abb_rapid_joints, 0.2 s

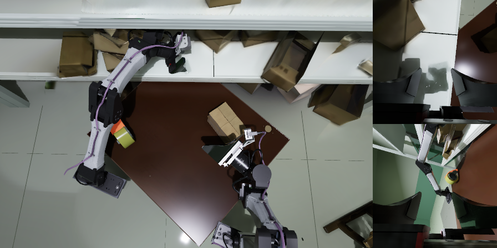R joints 19 86 26 68 -52 81, 254 -56 218, 31 95 8, 26 0 -97, 87. L joints -3 141 130 -38 43 42, 590 180 119, 44 -71 -56, -87 -50 -5, 84. Camera 73 -57 1039, 27 12 -96, 39 -92 0
T_ROB_R: MoveAbsJ [19.5,85.7,25.5,67.9,-52.2,81.5], vmax, fine, tool0;
T_ROB_R: g_MoveTo 86.7;
T_ROB_L: MoveAbsJ [-2.9,141.4,130.2,-38.4,42.8,42.0], vmax, fine, tool0;
T_ROB_L: g_MoveTo 83.5;

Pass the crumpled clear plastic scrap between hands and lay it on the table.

T_ROB_R: g_MoveTo 87.0;
T_ROB_L: MoveAbsJ [-3.3,146.0,133.9,-44.0,43.8,44.7], vmax, fine, tool0;
T_ROB_L: g_MoveTo 84.2;
